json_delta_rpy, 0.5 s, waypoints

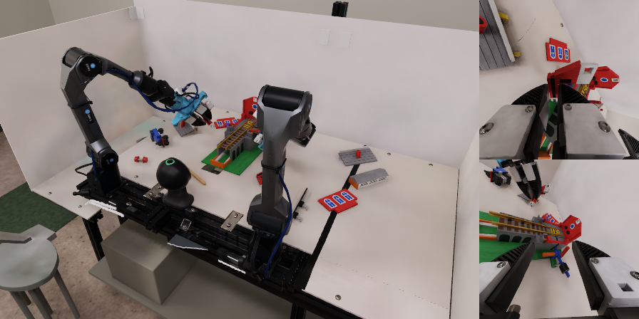R 369 -86 288, 55 75 -37, 73 -23 64, 69. L 383 162 238, 70 -24 -68, 46 -57 68, 16. Camera -543 -509 840, 71 40 -57, 49 -87 0

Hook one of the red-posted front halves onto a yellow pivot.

{"right": {"position": {"x": 0.0, "y": 0.1, "z": 0.2}}, "left": {"position": {"x": 20.0, "y": -33.3, "z": 43.2}, "rotation": {"roll": 19.8, "pitch": -21.5, "yaw": -11.8}, "grip": 0.00}}
